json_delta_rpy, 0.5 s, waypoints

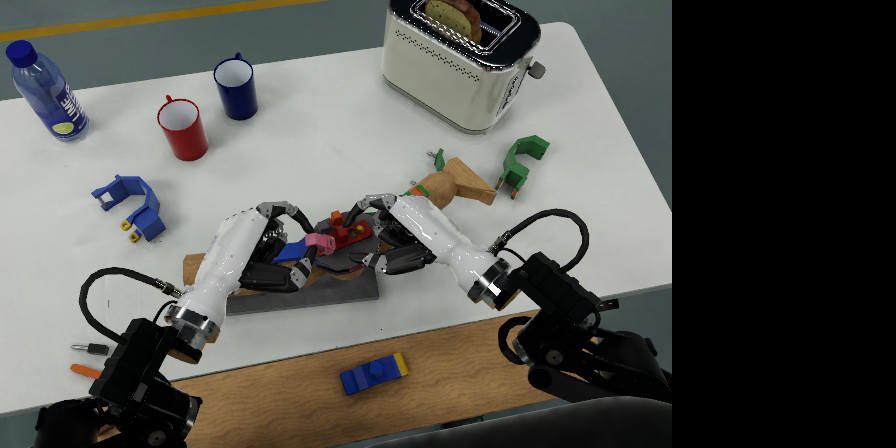R 394 -39 243, 4 100 -4, 96 -2 27, 31, tips -59 124 176, -65 178 194, -64 126 142, -82 132 131, -102 138 120. L 391 6 268, 6 -97 -22, 97 0 26, 13, tips 20 128 183, 22 179 192, 28 136 142, 50 141 136, 71 145 129. Camera 98 30 867, 46 -8 -89, -17 -99 0

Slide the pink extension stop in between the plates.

{"right": {"position": {"x": -0.7, "y": 26.5, "z": -0.6}, "rotation": {"roll": 0.8, "pitch": 0.5, "yaw": 0.0}, "grip": 0.39, "thumb": {"thumb_x": 0.0, "thumb_y": 0.3, "thumb_z": -0.1}, "index": {"index_x": 0.0, "index_y": -0.1, "index_z": 0.0}}, "left": {"position": {"x": 0.1, "y": 0.2, "z": 0.3}, "rotation": {"roll": 0.0, "pitch": -0.1, "yaw": 0.0}, "grip": 0.00, "index": {"index_x": 0.0, "index_y": -0.1, "index_z": 0.0}, "middle": {"middle_x": -0.1, "middle_y": 0.0, "middle_z": -0.2}, "ring": {"ring_x": 0.0, "ring_y": 0.0, "ring_z": -0.1}}}
